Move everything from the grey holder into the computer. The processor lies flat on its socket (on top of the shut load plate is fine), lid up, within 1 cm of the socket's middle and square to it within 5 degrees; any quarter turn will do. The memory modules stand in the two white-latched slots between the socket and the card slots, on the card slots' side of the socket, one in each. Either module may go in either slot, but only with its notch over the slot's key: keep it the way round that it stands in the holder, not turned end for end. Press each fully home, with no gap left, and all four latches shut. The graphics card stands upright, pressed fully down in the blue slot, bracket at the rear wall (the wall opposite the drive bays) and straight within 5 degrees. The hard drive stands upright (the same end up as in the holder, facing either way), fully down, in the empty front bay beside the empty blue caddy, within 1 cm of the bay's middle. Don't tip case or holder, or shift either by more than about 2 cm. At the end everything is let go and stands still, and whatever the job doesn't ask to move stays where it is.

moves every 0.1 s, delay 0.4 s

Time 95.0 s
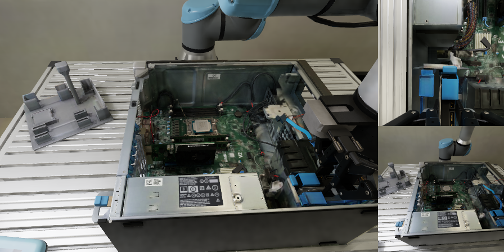C547 R556585297500600499494501600030

R500502501
hold
R500494500
R500486500
R500469500
R500453498
R497440502500500500540
R494432506500500500540
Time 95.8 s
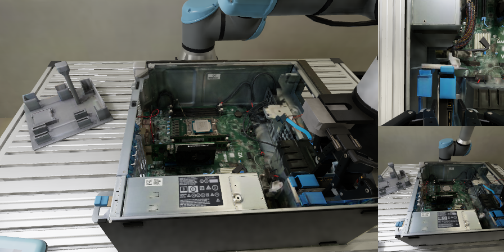C547 R556585298500600499494501600034

R480438521500500501540
R468447536500500501540
R459460546500500501537
R455472552500500500523
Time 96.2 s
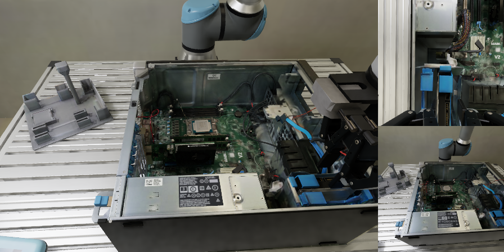C547 R556576298500600500494500600035

R461482545500500500513
R469488537500500500512
R480493524
R488496514
